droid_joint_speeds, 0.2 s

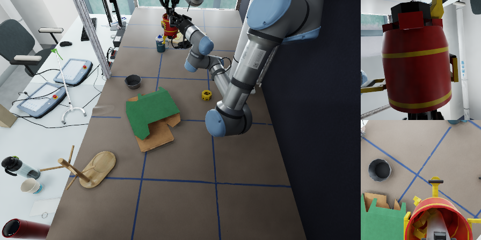R joints 50 -10 96 -141 124 107, 483 10 512, 0 7 -100, -82 -57 -4, 33. L joints -32 -117 -111 -173 -76 -194, 464 46 508, 56 -82 8, 82 57 11, 28. Camera 397 1103 1008, 1 -57 -82, -100 -3 1

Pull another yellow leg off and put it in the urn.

[0.00, 0.00, 0.00, 0.00, 0.00, 0.00, 1.00, 0.14, 0.48, -0.28, -0.16, 0.09, 0.79, 0.54]
